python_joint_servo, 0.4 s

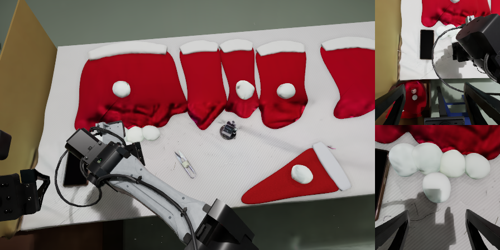R joints 49 137 122 -54 18 37, 399 152 88, 45 6 -89, 15 -99 1, 76. L joints 13 78 99 -84 7 11, 279 275 320, 48 -1 -88, 1 -100 2, 80. Camera 151 -14 748, 45 -4 -89, -10 -99 -1
right.servo_j([0.857, 2.385, 2.135, -0.950, 0.309, 0.640])
right.gripper.move(0.076)
left.servo_j([0.231, 1.355, 1.734, -1.463, 0.122, 0.191])
left.gripper.move(0.080)

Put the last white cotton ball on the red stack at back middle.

right.servo_j([0.822, 2.580, 2.255, -0.888, 0.318, 0.672])
